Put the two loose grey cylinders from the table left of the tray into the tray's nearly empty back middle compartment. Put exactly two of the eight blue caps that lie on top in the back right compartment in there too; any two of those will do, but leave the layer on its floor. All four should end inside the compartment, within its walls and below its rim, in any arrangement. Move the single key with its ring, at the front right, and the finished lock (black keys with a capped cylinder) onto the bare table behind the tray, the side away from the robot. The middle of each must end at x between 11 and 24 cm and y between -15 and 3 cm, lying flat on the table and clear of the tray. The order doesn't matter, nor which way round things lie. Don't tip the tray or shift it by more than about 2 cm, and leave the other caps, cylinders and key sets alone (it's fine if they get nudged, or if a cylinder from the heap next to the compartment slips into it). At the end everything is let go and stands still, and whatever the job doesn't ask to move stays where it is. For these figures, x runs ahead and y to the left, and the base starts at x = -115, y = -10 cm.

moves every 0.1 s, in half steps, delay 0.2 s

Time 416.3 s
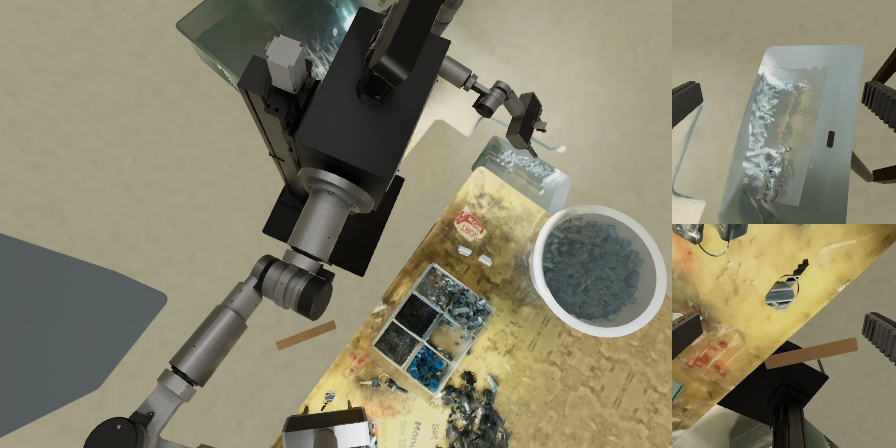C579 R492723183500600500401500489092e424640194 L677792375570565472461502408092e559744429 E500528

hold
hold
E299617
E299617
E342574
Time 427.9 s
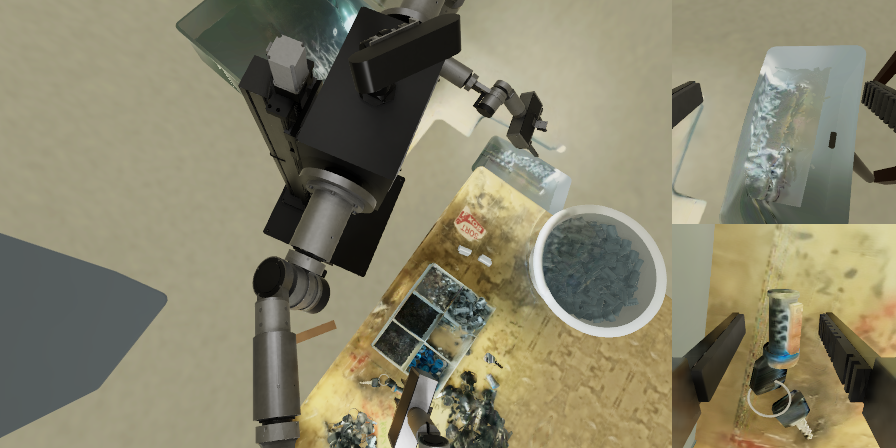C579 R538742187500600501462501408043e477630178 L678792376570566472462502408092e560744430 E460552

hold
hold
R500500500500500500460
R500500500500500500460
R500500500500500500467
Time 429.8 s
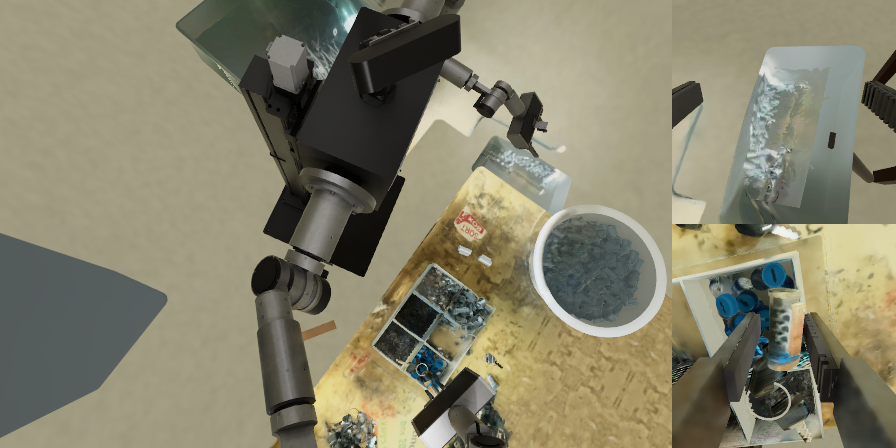C579 R556721195502600500421501439025e490618186 L678792375570566472461502408092e560744429 E460552

R585502541500564500490
R586500544500562500490
R586502544501562498490
R585502541501564498490
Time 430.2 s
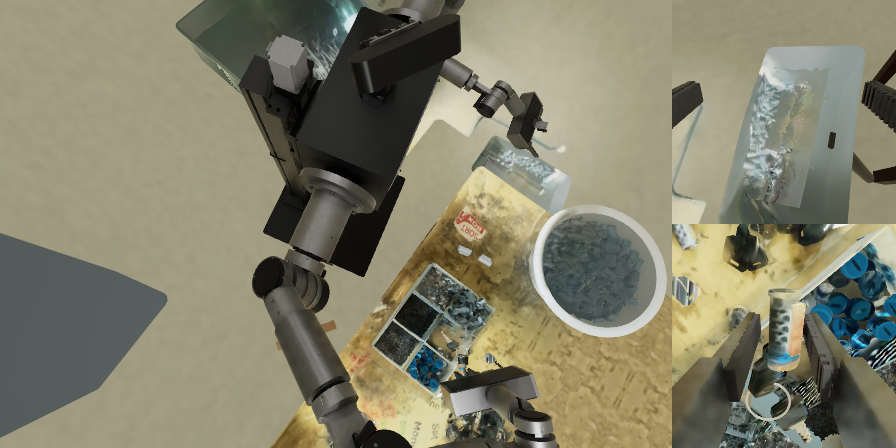C579 R574721203503600499401503484025e508616195 L678792375570566472461502408092e560744429 E460552

R583502540501562498490
R573514538501562498490
R564524533500564500490
R548550525500538500490
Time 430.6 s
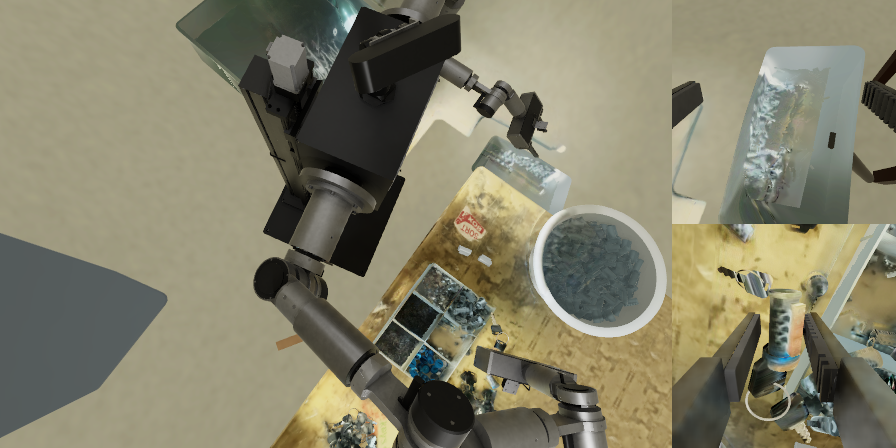C579 R592721211505600498405505532025e524618205 L678792375570566472461502408092e560744429 E460552

R534572521500510500490
R515572510
R504564502
R500548500
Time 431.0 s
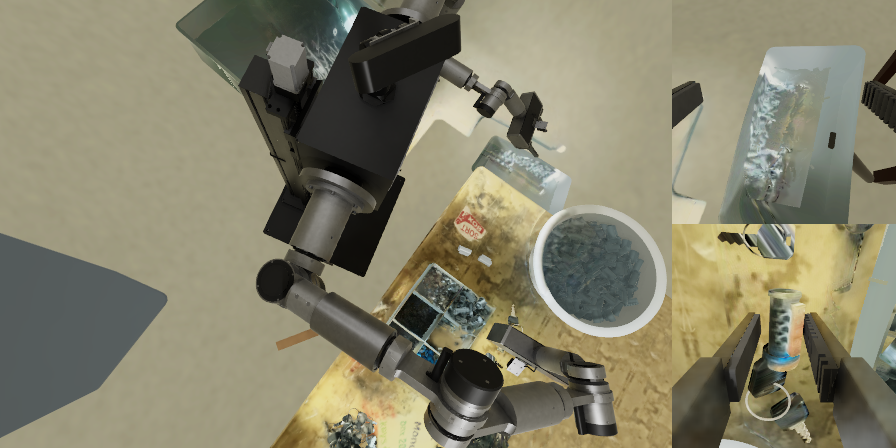C579 R602733216504600498415505553025e535625211 L678792375570566472461502408092e560744430 E460552

R500536500
R497520501
R499506502
R500500500
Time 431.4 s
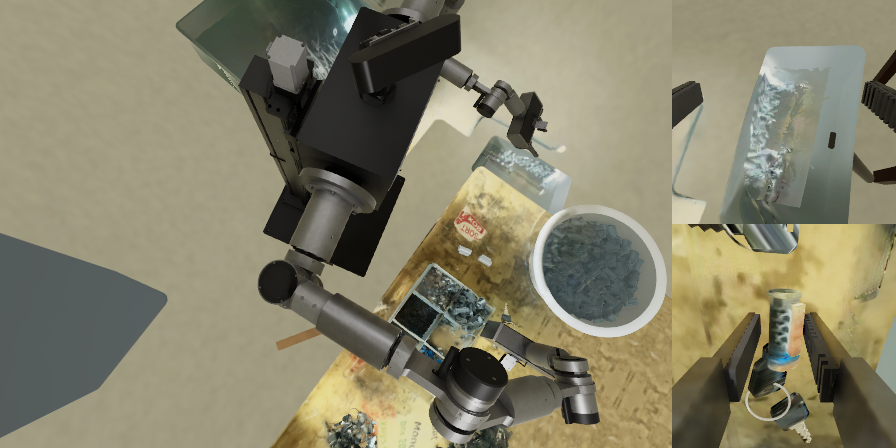C579 R602742217504600498415505553025e538630210 L678792375570566472461502408092e560744430 E460552

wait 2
R500500500500500500522
R500500500500500500522
R500500500500500500517
hold
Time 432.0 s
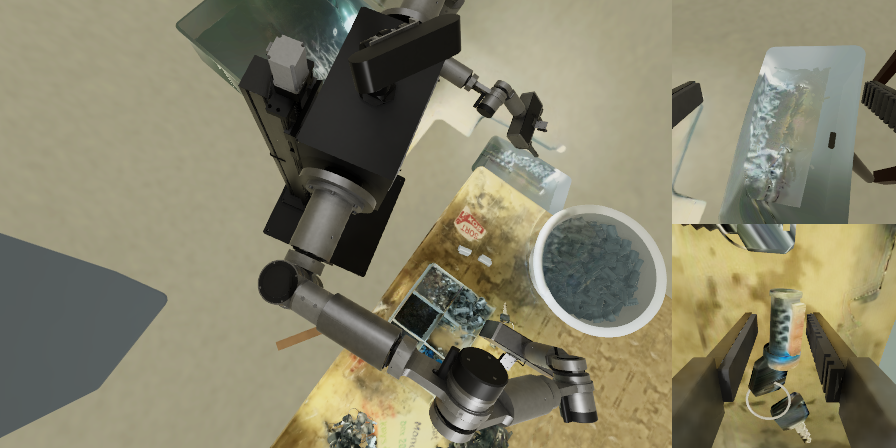C579 R602742217504600498415504553035e538630210 L678792375570566472461502408092e560744430 E460552

hold
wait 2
R499472502
R497446501
R497414505
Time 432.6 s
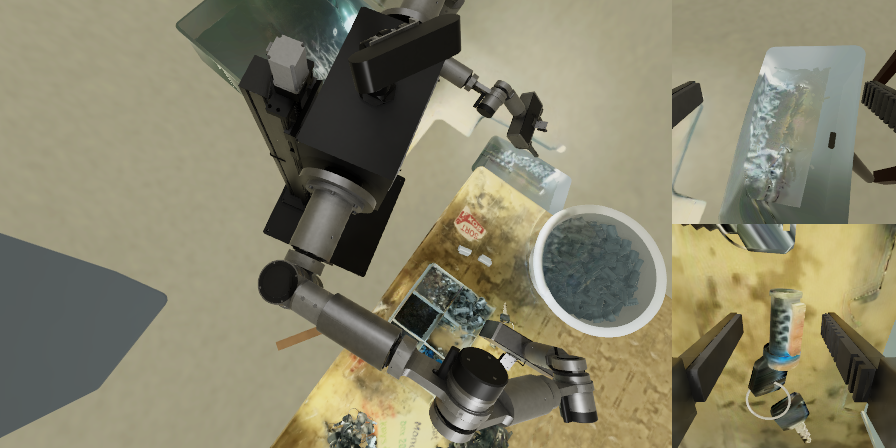C579 R602741216504600497415505553045e538629210 L678792375570566472461502408092e560744430 E460552

R494396513
R484420550500496500500
R475452588502492501500
R472482609501490503500
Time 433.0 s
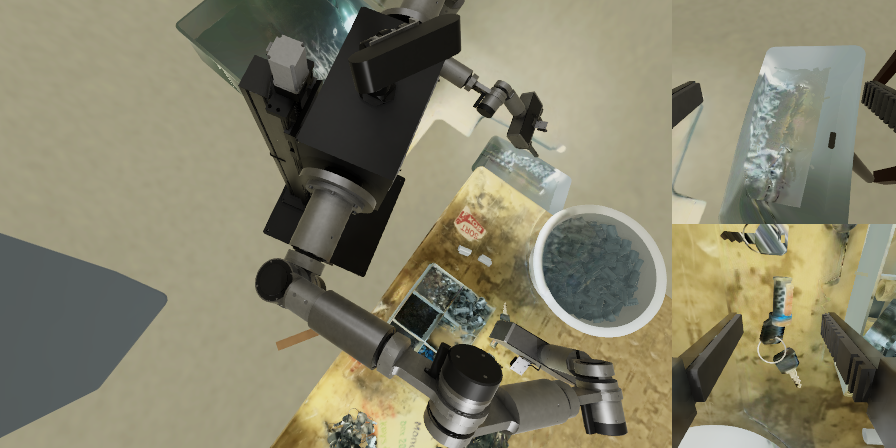C579 R600724219504600497415505553045e534620213 L678792375570566472461502408092e560744430 E460552

R473498611501490503500
R469508614501490503500
R469506614501490503500
R472506609501490503500
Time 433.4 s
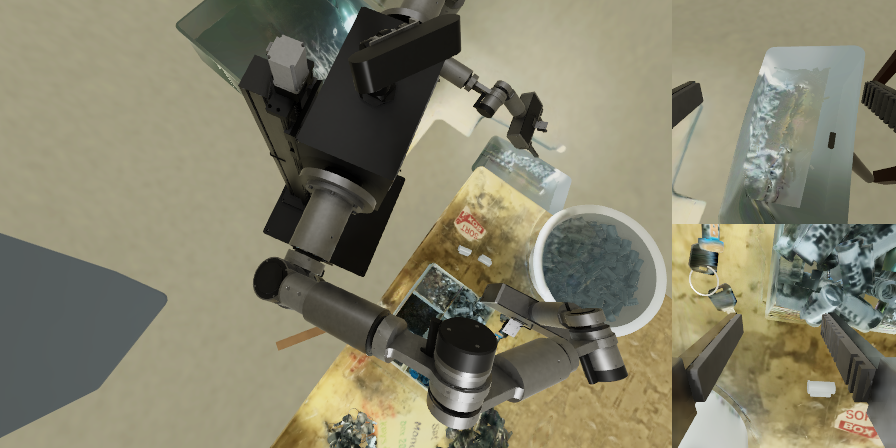C579 R594721241502600499412502548045e533613222 L678792375570566472461502408092e560744429 E460552

R474506601502490501500
R478506587500490500500
R481506575499492502500
R485504559
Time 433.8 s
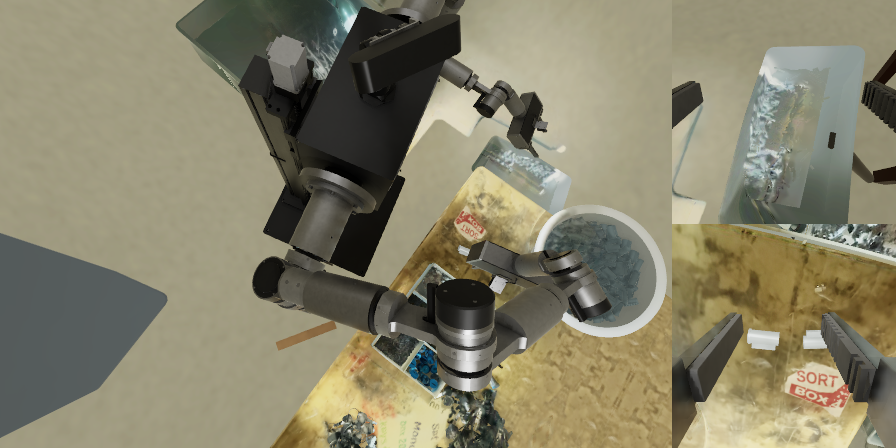C579 R589722263501600500409501541045e535610232 L678792375570566472461502408092e560744429 E460552

R485504548502496501500e509504518
R492502525e505506503
R499500506
hold
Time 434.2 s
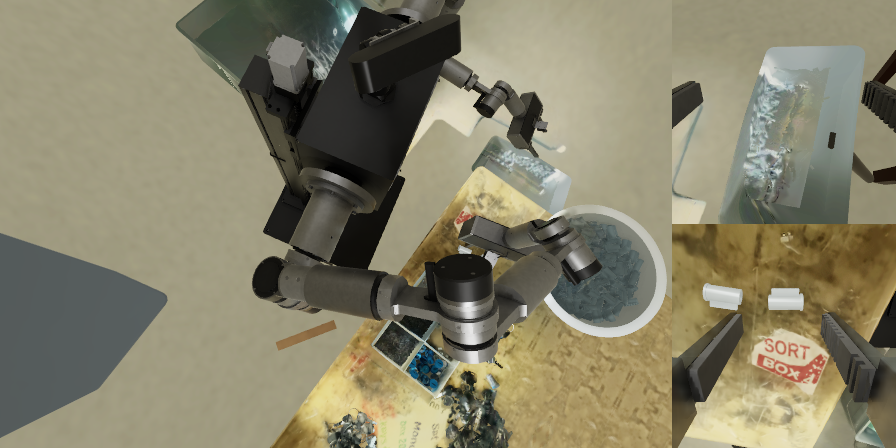C579 R586723276500600500408500538045e537610239 L678792375570566472461502408092e560744429 E460552

hold
hold
R498522499
R498546499
R497558501499498502500
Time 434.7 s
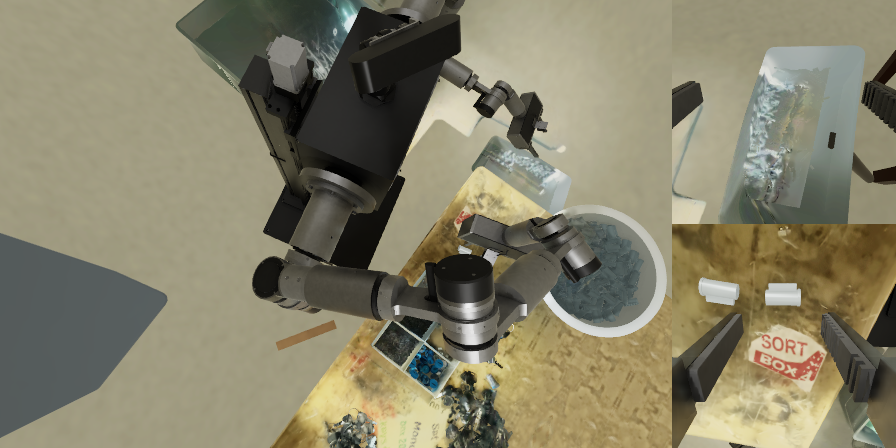C579 R586724276500600501407500538045e538611239 L678792375570566472461502408092e560744429 E460552

R499562502
R499558502
R497550501
R498538499
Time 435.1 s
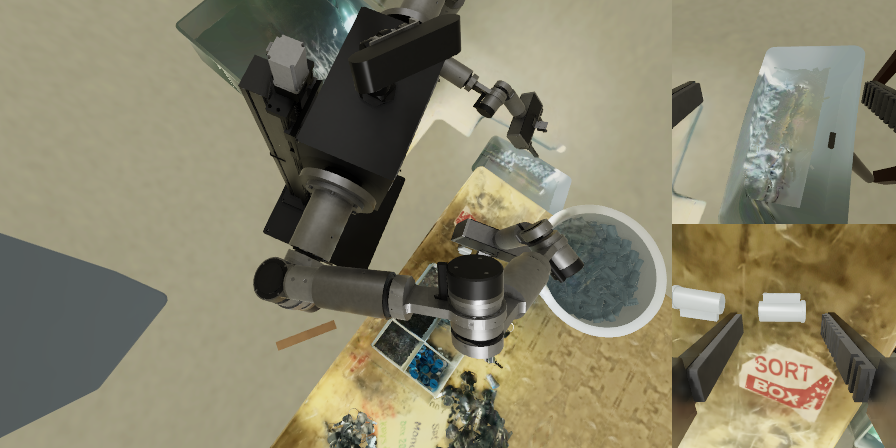C579 R585735276500600500407500537045e542616239 L678792375570566472461502408092e560744429 E460552

R500528500e508508515
R500514500e504500515
hold
hold
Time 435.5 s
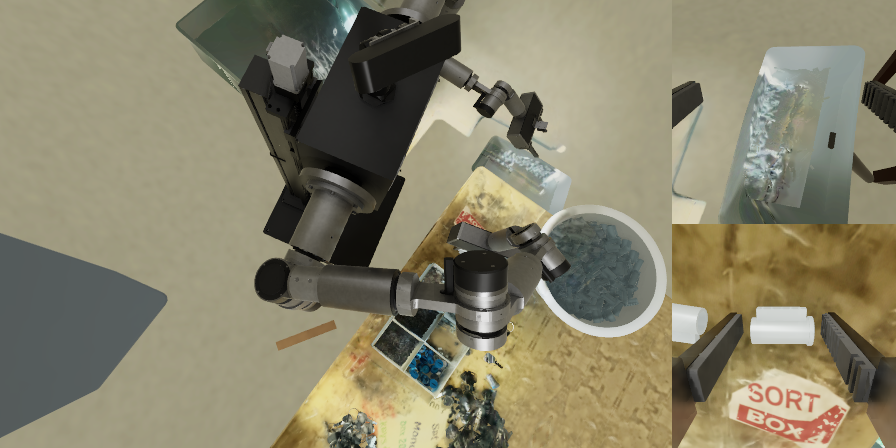C579 R585743276500600500407500537045e544620241 L678792375570566472461502408092e560744429 E460552

hold
R500500500500500500460
R500500500500500500460
R500500500500500500465
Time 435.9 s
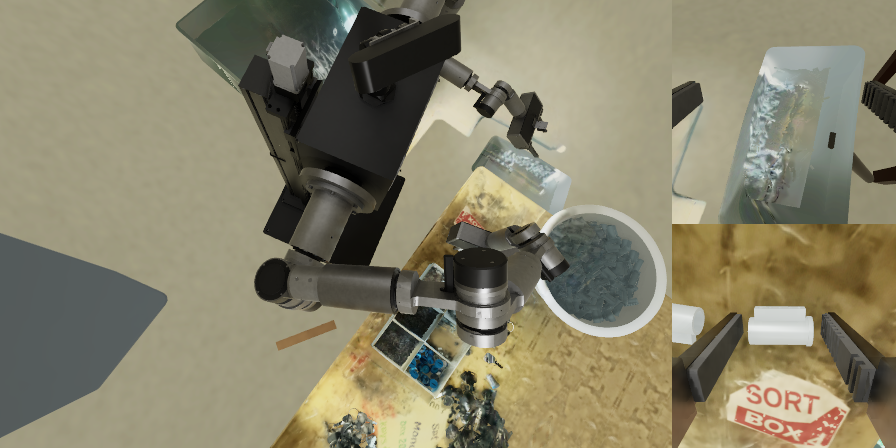C579 R585743276500600500407500537040e545620242 L678792375570566472461502408092e560744429 E460552

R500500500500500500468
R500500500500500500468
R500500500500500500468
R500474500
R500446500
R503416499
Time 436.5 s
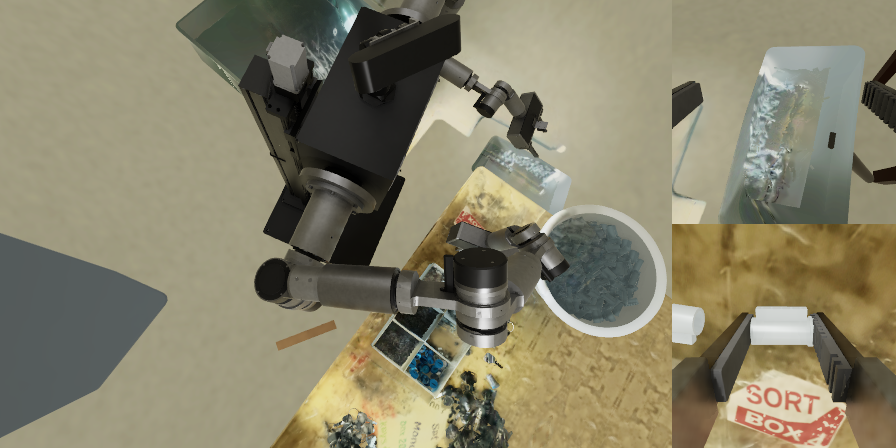C579 R585742276500600500407500537032e544618242 L678792375570566472461502408092e560744429 E460552

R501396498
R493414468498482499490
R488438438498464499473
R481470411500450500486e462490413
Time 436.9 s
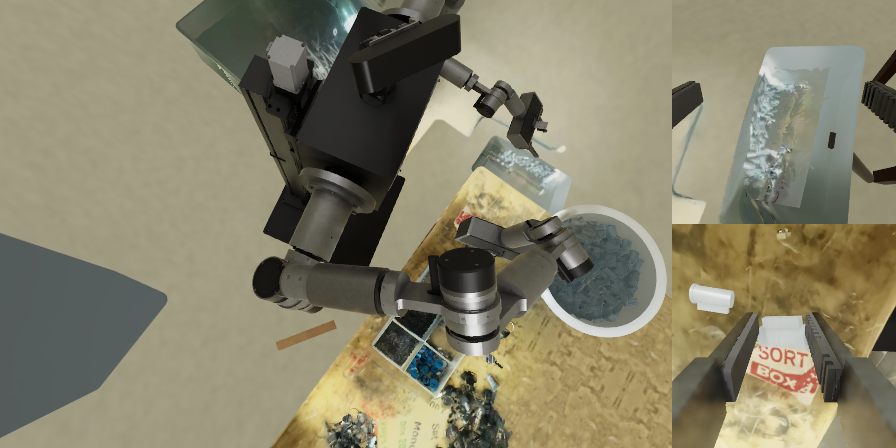C579 R585725275500600500406500534021e537611239 L678792375570566472461502408092e560744429 E460552

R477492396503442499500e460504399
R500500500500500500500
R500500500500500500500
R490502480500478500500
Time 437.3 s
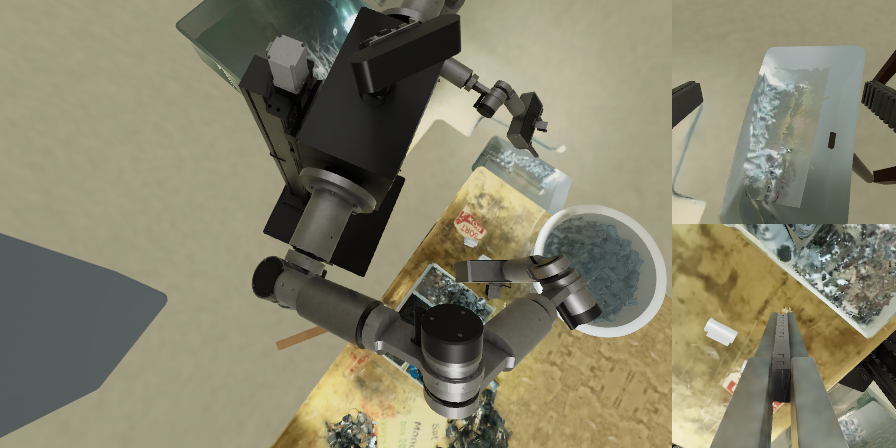C579 R582719260500600500400500505000e530608225 L678792375570566472461502408092e560744430 E460552

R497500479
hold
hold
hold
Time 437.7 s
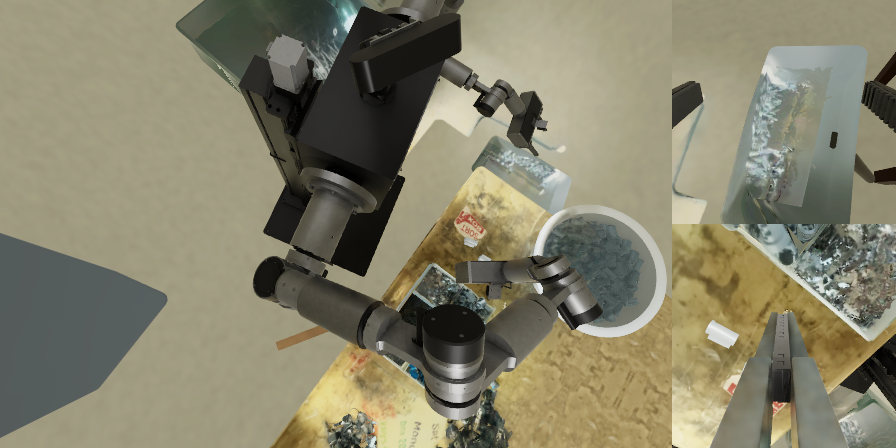C579 R582719258500600499400500500000e530608225 L678792376570565473462502408092e560744430 E460552

R500500500500500500540
R500500500500500500540
R500500500500500500537
R500500500500500500524
R500500500500500500511
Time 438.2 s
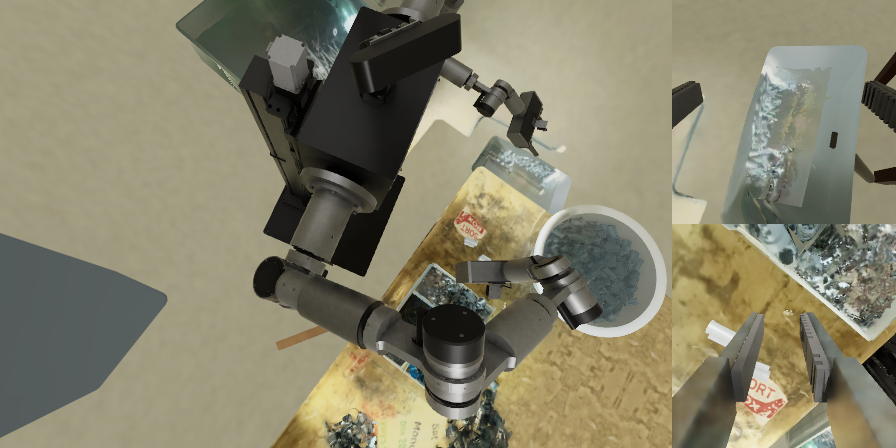C579 R582719258500600499400500500028e530608225 L678792376570566473462502408092e560744430 E460552

hold
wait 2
R507504521519516498500
R513510542537532493500
R516512550543540490500
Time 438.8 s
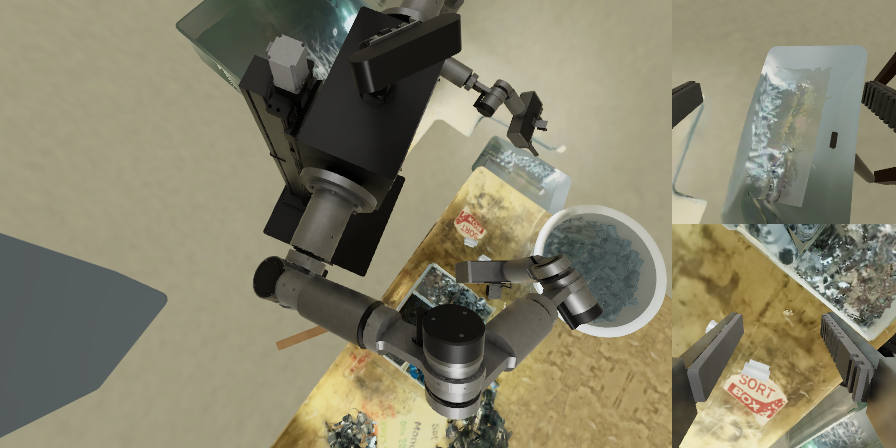C579 R582719260500600502400500502045e530609223 L678792376570566473462502408092e560744430 E460552

R517512551545542491500
R516510545541538493500
R513510542537534493500
R506506523520518496500
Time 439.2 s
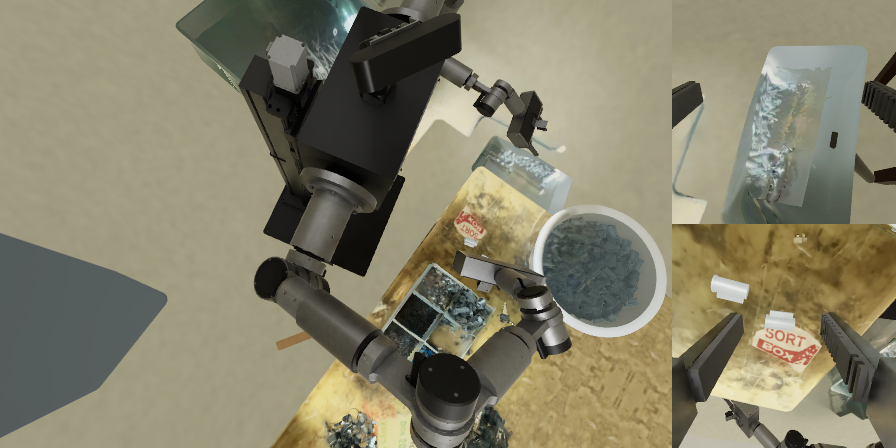C579 R585722270512595530405502531045e527614211 L678792376570566473462502408092e560744430 E460552

R500500504505504498500
R500500500
hold
hold
